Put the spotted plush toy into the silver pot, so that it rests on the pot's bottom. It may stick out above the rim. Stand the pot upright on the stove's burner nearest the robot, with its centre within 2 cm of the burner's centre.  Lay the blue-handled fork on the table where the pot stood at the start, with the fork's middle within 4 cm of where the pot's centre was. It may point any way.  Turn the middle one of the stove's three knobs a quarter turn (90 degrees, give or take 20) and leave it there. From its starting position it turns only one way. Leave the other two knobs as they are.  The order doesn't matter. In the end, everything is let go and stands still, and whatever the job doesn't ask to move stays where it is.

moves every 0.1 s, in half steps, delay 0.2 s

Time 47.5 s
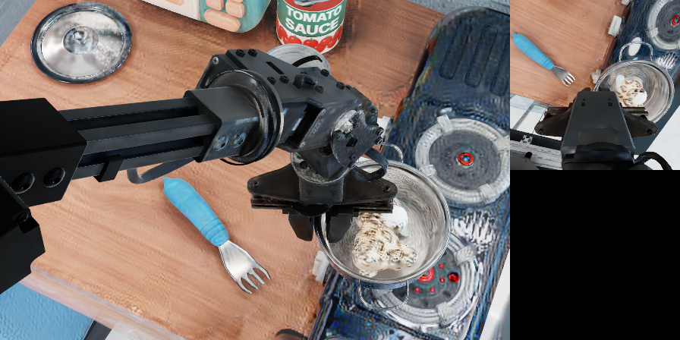C562 R512645319508600501401508509009

R519538492
R502534496
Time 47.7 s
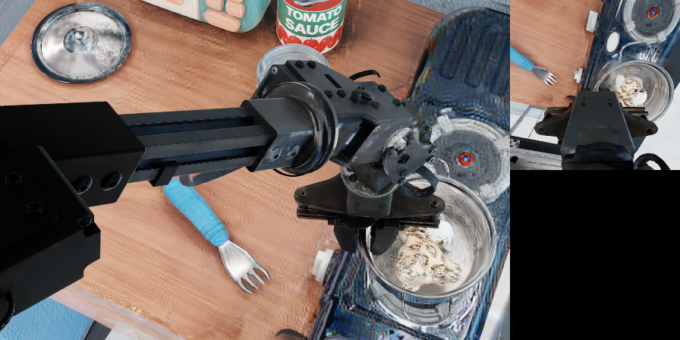C562 R519647317509600500401509513009

R498530498
R498516502502498500515
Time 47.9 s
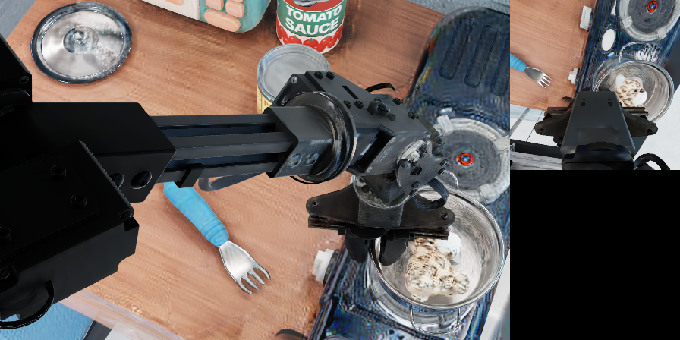C562 R520650316508600499401508514009

R497510506500500500515
R497506506500498500512
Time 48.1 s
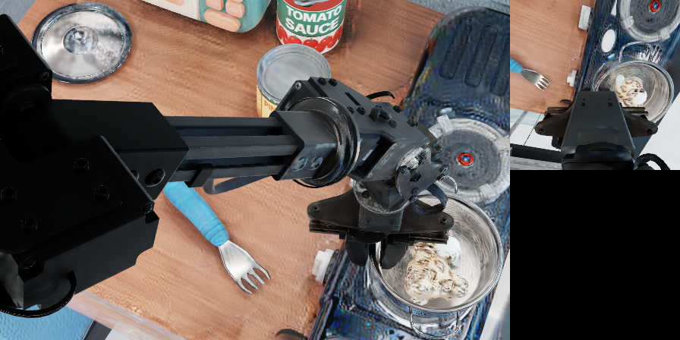C562 R520651317508600499401508514010

R500506504
R498508500
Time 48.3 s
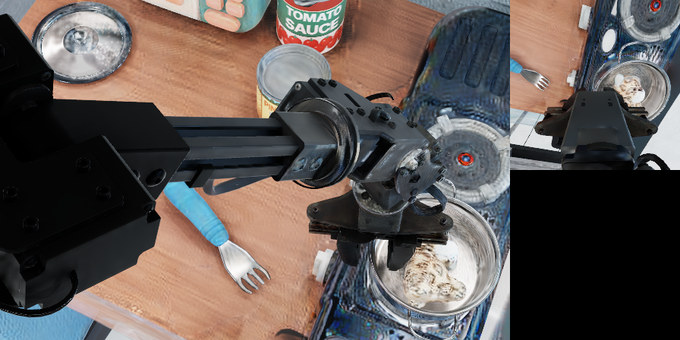C562 R520651317508600499401509514022

R498506500
R500506502
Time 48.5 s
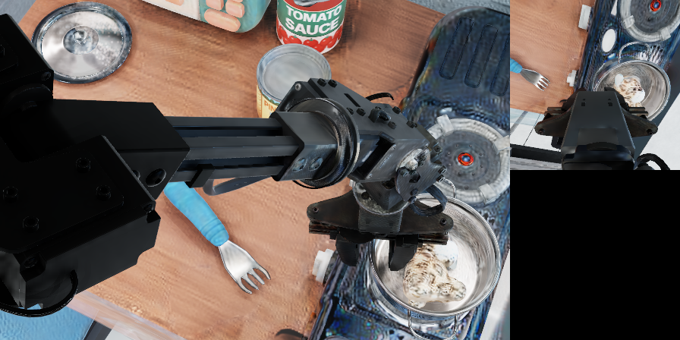C562 R520651316509600499401509514023

R498506500
R500504502
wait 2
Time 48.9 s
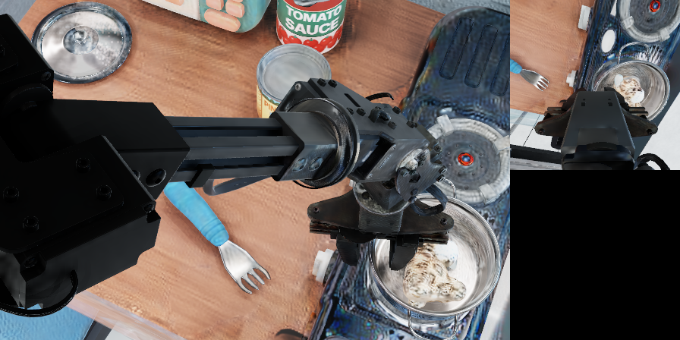C562 R520651317509600499401509514023

hold
hold
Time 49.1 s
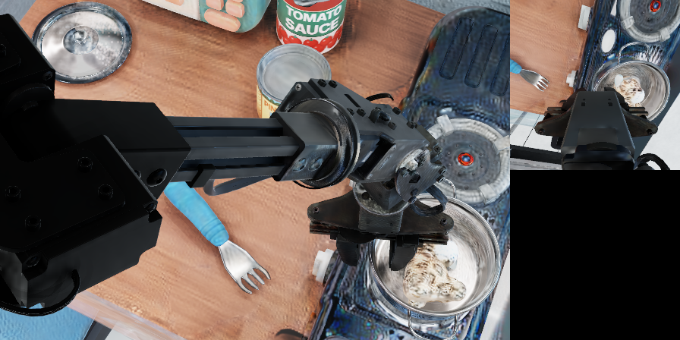C562 R520652317509600499401509514023

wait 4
R500476500
R500450500
R490444501500496502500
R485444507502492500500
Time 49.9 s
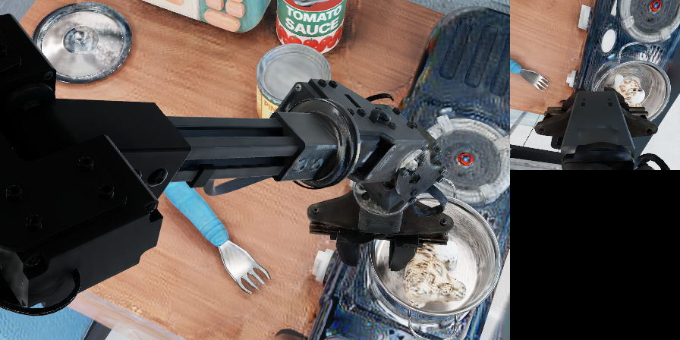C562 R520651316508600499401508514023

R456466516500476502500
R431484528498462504500
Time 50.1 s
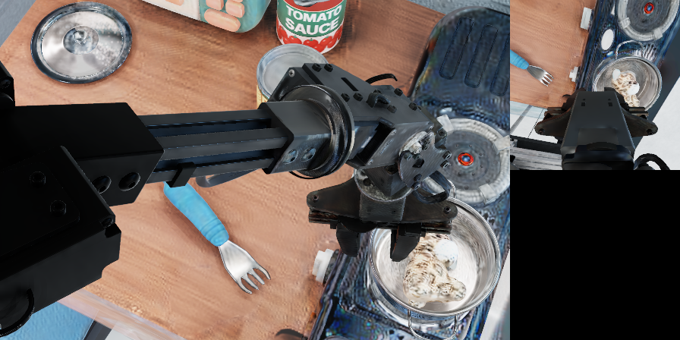C562 R519645316508600499401508513023

R400498542497444506500
R384508544495434508500
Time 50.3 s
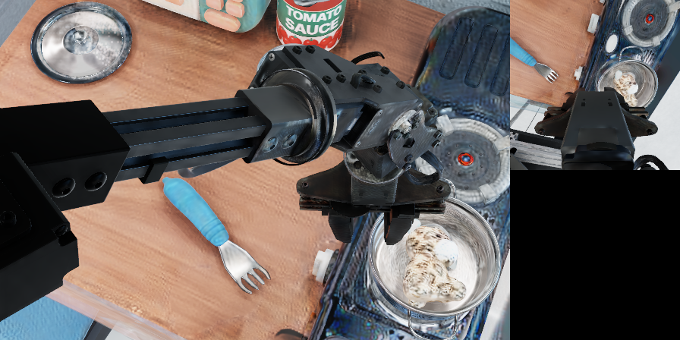C562 R516642319509600500400509504023

R390522541497436508520
R404536538499442506520
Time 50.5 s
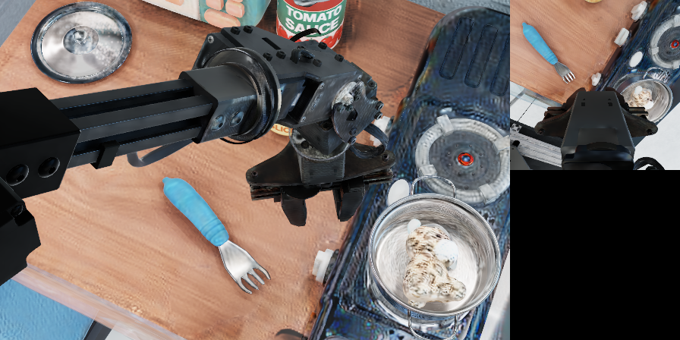C562 R506643323507600500402507483023

R430560524499448506511
R446576517497450506500
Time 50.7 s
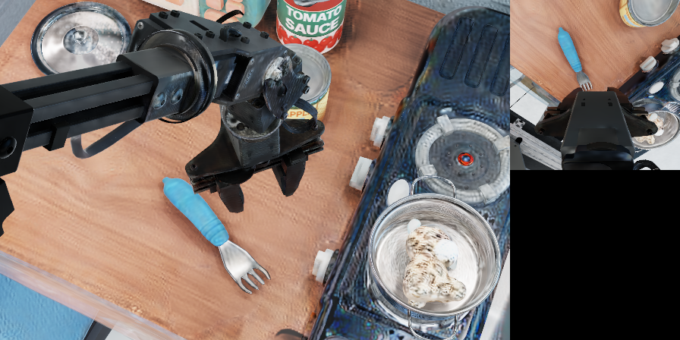C562 R496645328505600501408505462036

R464572503494472505500
R476554500496490504500
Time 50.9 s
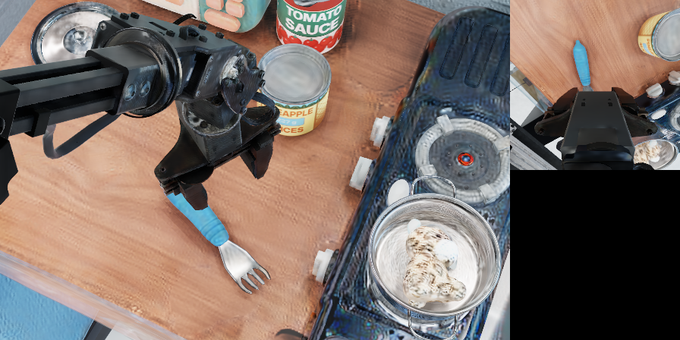C562 R490651331504600503416505445042

R488528499
R492510497
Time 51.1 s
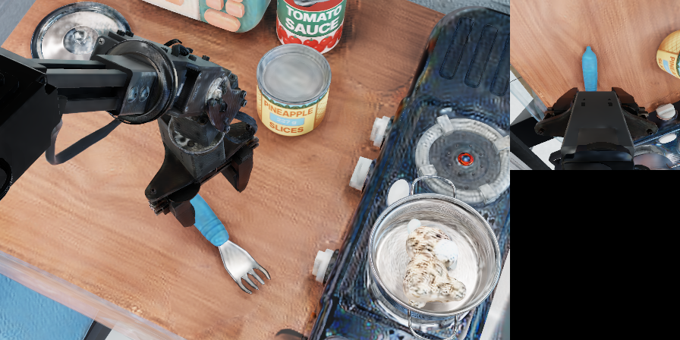C562 R487657331503600502421503439042

R494502497
hold
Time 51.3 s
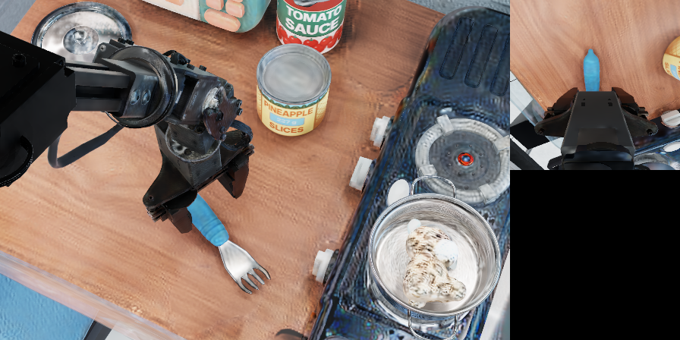C562 R486660331502600501421502438042

hold
hold
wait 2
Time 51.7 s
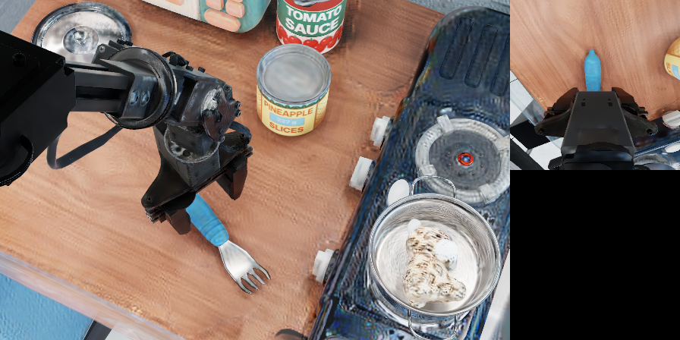C562 R486660331502600501421502439042

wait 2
R502520502
R504544502
R502548500
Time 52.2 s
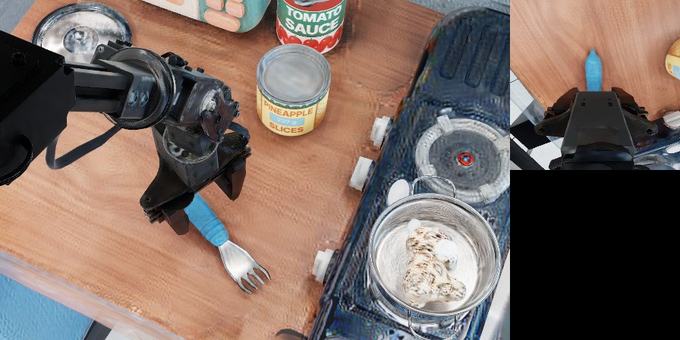C562 R486660331502600501421503439042

R502538500
R502518502500500500460
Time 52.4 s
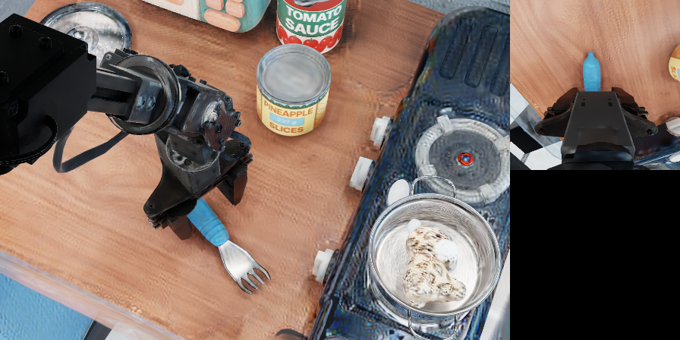C562 R486665331502600501421502438042

R502506502500500500460
R502504502500502500472
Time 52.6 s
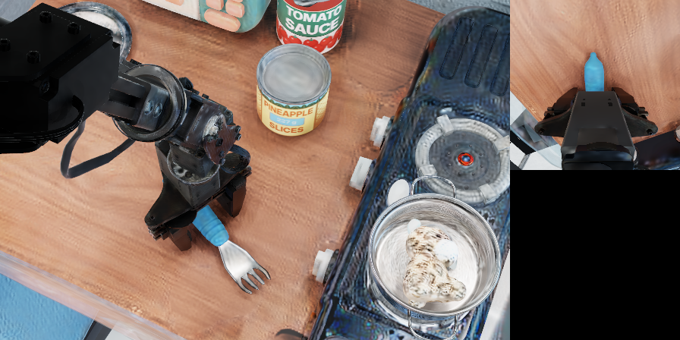C562 R486668331501600500421501438035

R502504500498502500479
R502504500498500500479
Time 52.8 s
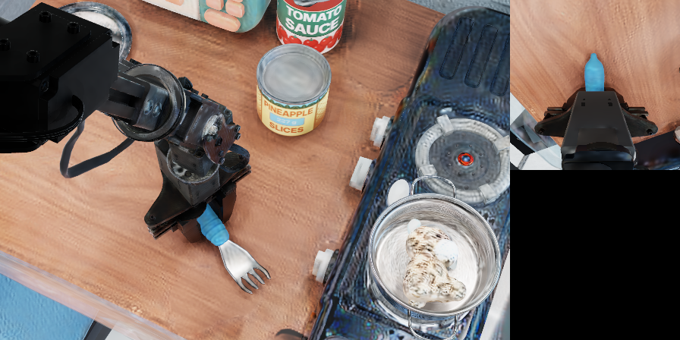C562 R486668331502600501421502438021

R502504500500500500479
R502482498
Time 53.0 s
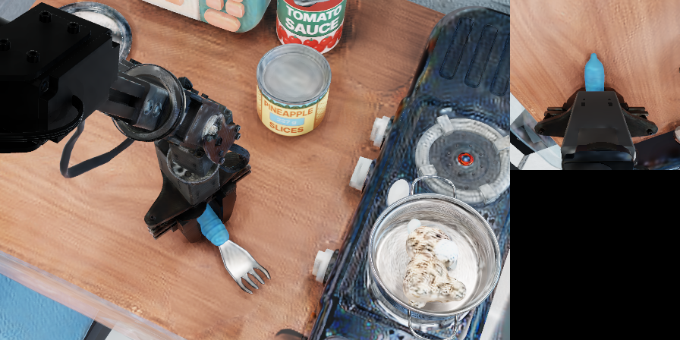C562 R486668331502600501421502438021

R502460496
R502452496
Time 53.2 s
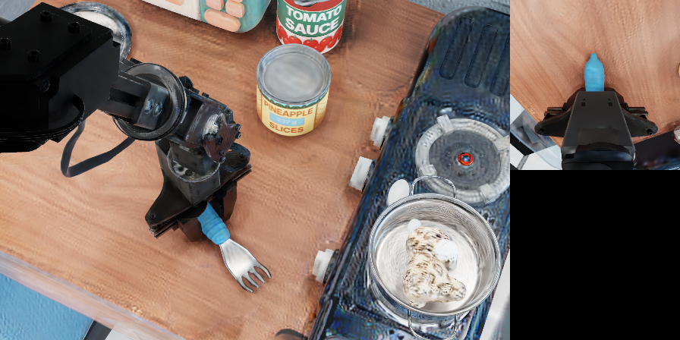C562 R486668331502600501421502438021

R504450500
R502468498
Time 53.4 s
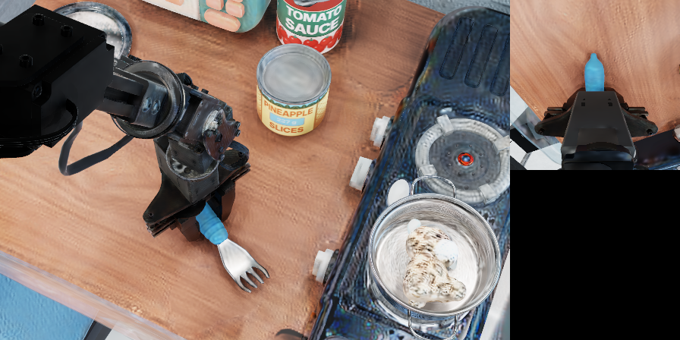C562 R485665331501600500421501438021

R502484498
R502492498
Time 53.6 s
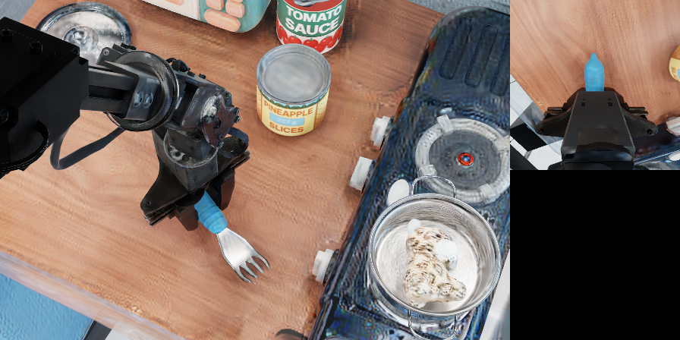C562 R485662332501600501422501438021

R502492498
R502492498
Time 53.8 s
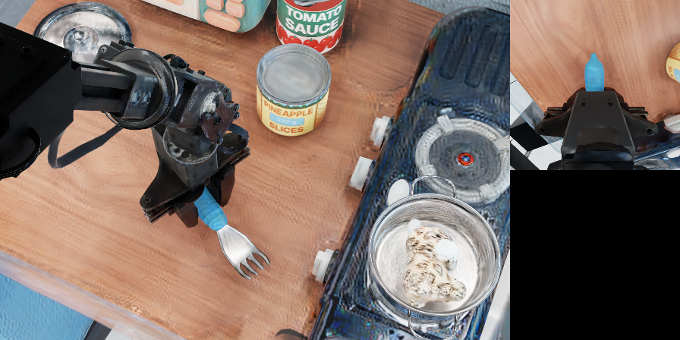C562 R485661332501600501422502438021

R500494496
R500494498
R502496498
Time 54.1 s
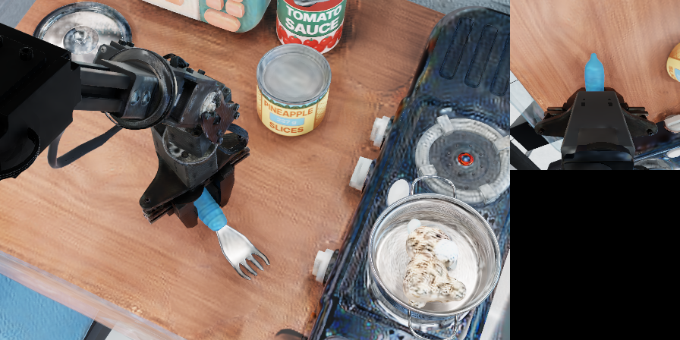C562 R485661332501600501422501438021

hold
hold
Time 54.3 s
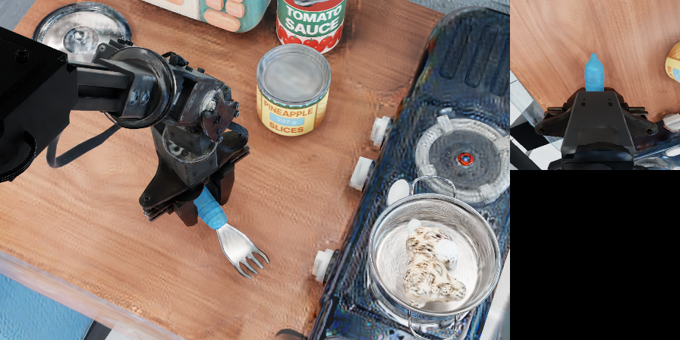C562 R485660332501600501422502438021

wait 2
R478496504
R455492510
R424494516
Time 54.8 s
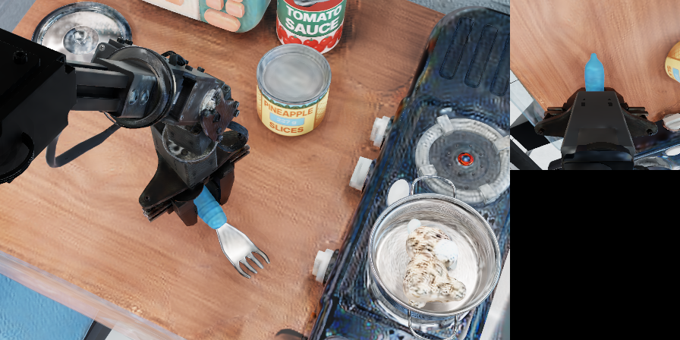C562 R485660332501600501422502438021

R400502520
R404518516498492500490
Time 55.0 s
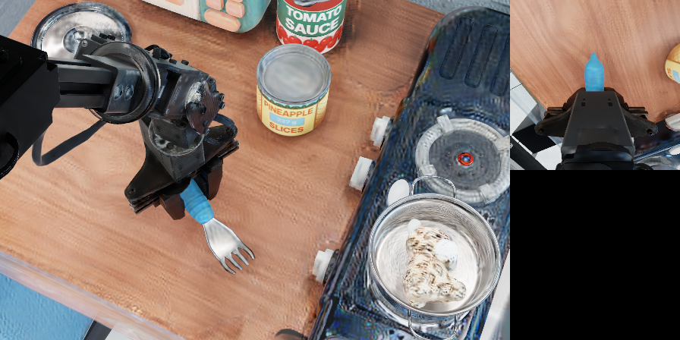C562 R481659333501600502419502441021

R415530513500492500490
R445540509
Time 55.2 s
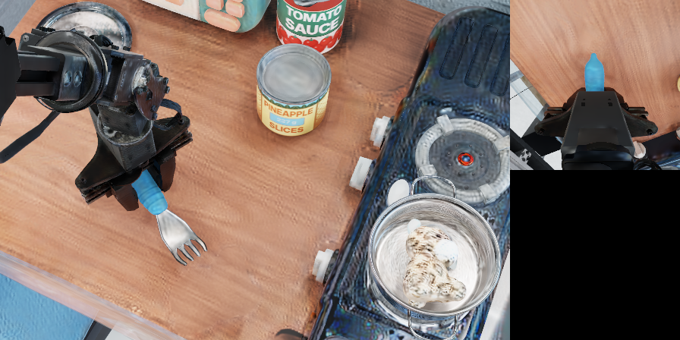C562 R471659335500600501419501441021

R469546505
R490538503
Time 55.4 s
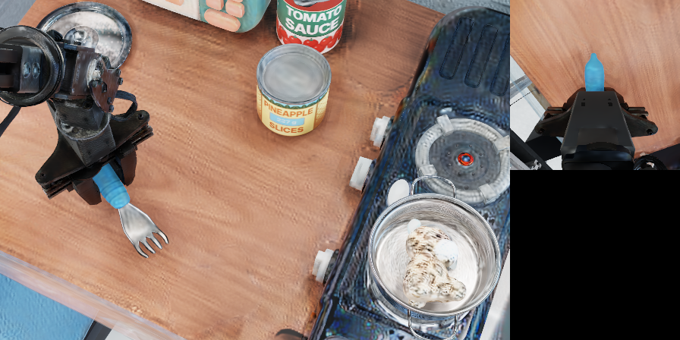C562 R464661336500600502420501440021

R496528506
R498516500502500500516
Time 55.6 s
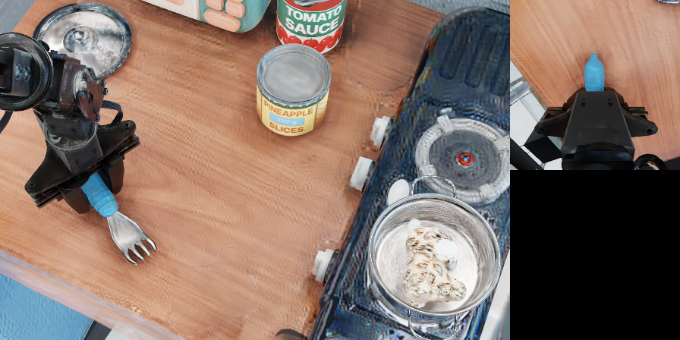C562 R462665336500600500421500439021

R500510496502500500516
R500508498502498500513
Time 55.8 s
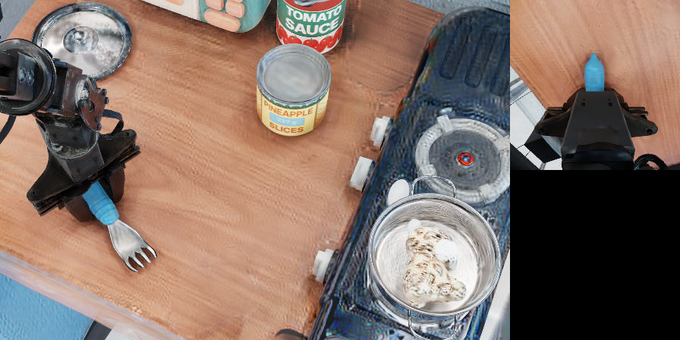C562 R462667336500600499421500439022

R500506500
R498506500
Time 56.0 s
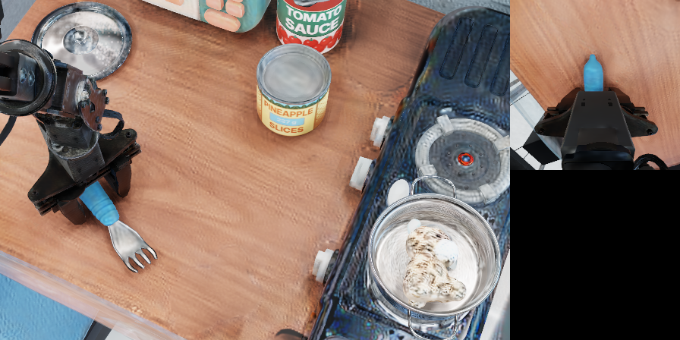C562 R462668336501600501421501439034

R498506500
R500506500
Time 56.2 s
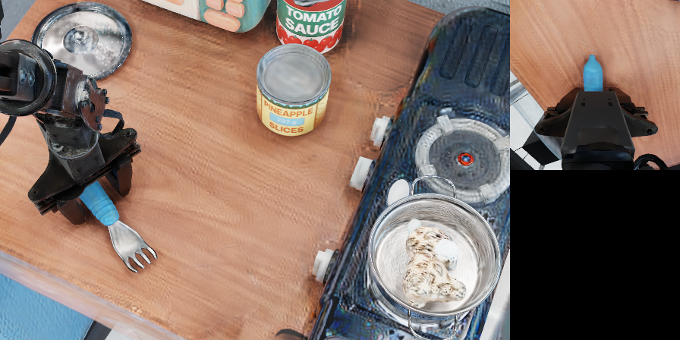C562 R462668336501600501421501439035

R500506500
R500504500
hold
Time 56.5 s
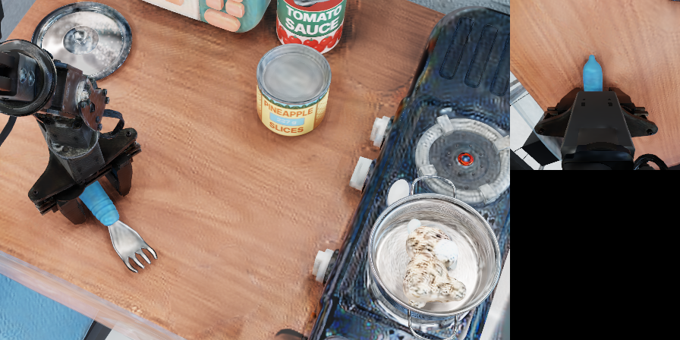C562 R462668336501600501421501439035

R500476502
R500452502
R495420512
R494396524
R494416524
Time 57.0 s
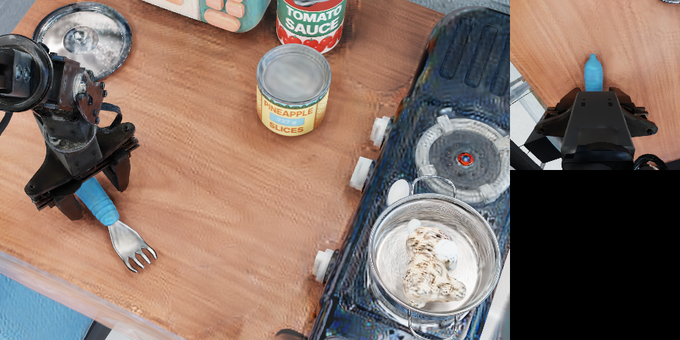C562 R461663336500600500421500439035

R494438522
R497468510
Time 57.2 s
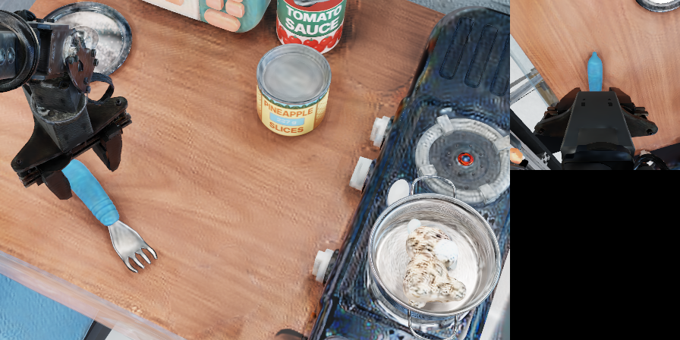C562 R461654338499600500421499439035

R498484504
R498492500
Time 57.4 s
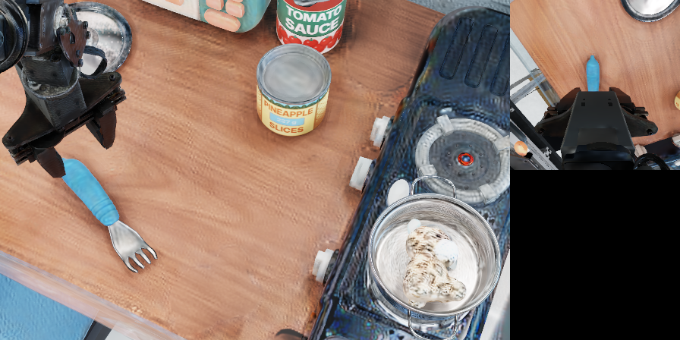C562 R460650339499600500421500439035

R500492500
R500492500
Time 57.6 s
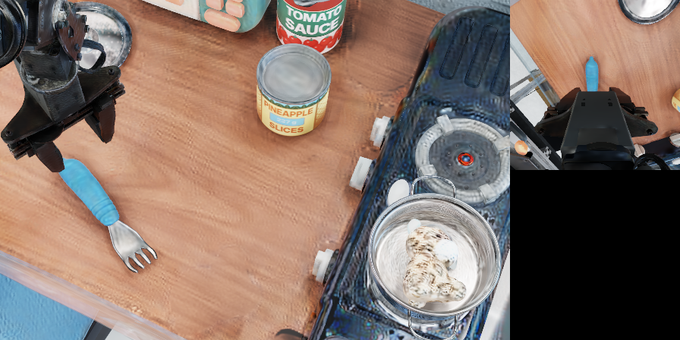C562 R460650340499600501421500439035

R500492500
R498494502
R498496502
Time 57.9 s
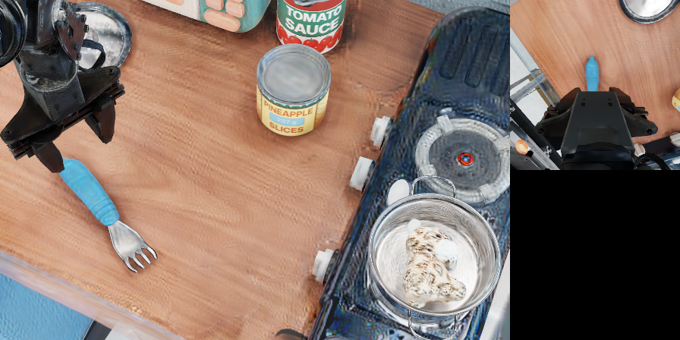C562 R460650339499600500421500439035

hold
hold
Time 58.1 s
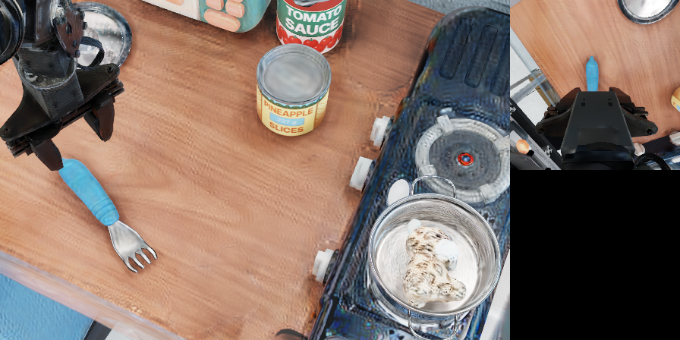C562 R460649340500600500421500439035

hold
hold
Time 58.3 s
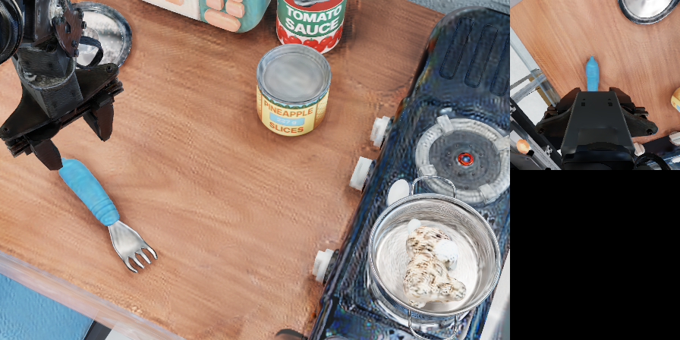C562 R460649340500600500421500439035

hold
hold
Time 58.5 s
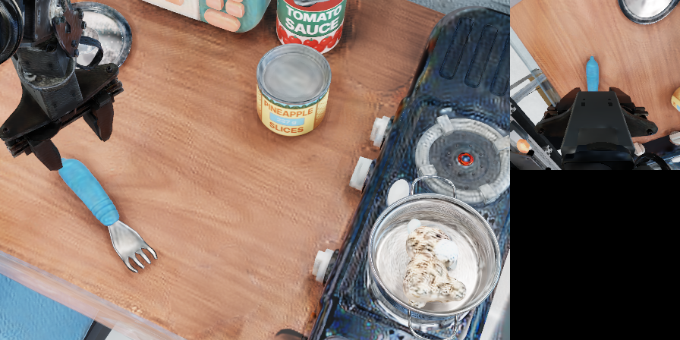C562 R460649340500600500421500439035

hold
hold
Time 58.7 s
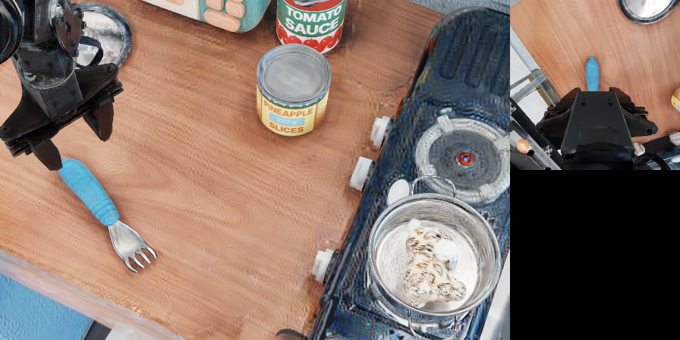C562 R460649340500600500421500439035

hold
hold
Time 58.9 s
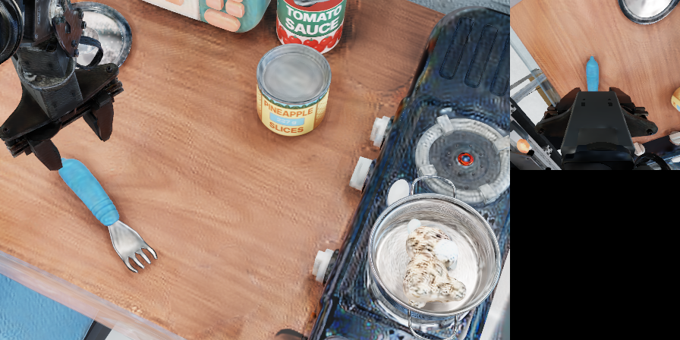C562 R460649340500600500421500439035

hold
hold
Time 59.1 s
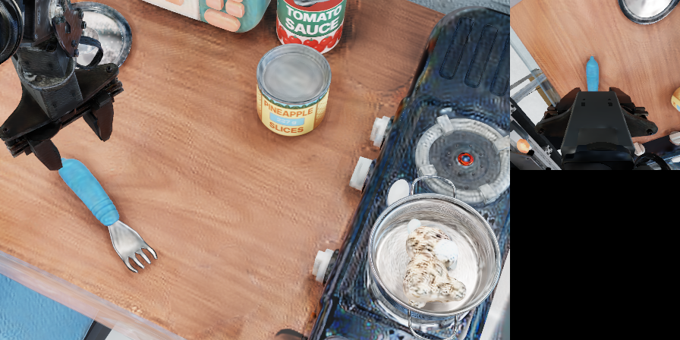C562 R460649340500600500421500439035

hold
